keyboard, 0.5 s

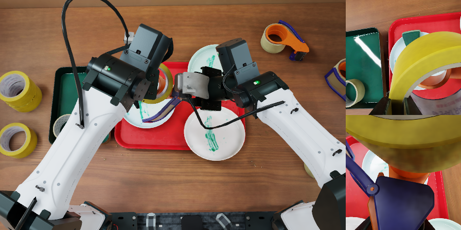R 25 695 304, -69 69 22, 3 -28 96, 37. L -102 617 302, -15 87 47, 98 20 -6, 11. Camera 890, -1 94 33, 100 2 0

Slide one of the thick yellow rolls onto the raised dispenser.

R> x37 L> f11 w6 x11
